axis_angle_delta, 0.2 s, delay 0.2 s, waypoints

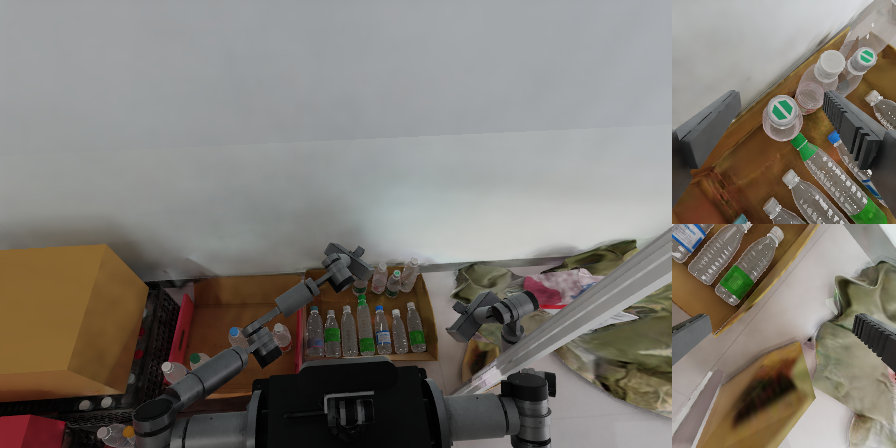R 317 -395 299, 31 1 -95, 64 -74 20, 92. L 558 -110 273, 41 -39 -83, -68 -73 0, 54. Camera -85 27 1486, 56 -4 -83, -7 -100 0

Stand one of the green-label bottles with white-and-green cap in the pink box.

right position: 0.0 0.0 0.0
left position: 0.2 -0.2 -2.3; rotation: 0.54 0.16 0.83 0.6; gripper: 5.5
